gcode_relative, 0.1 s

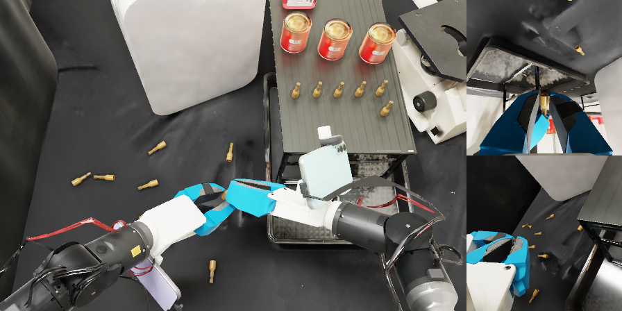R 291 -34 179, 44 76 -47, 42 -64 -65, 6. L 279 -12 157, 54 -55 -64, 75 66 5, 13. Camera 47 -20 886, 40 -1 -92, 1 -100 2

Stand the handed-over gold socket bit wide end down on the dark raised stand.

T1 G91 G1 X0.0 Y0.0 Z0.0 A0.0 B0.0 C0.0 S0.0
T2 G91 G1 X0.0 Y0.0 Z0.0 A0.0 B0.0 C0.0 S25.8
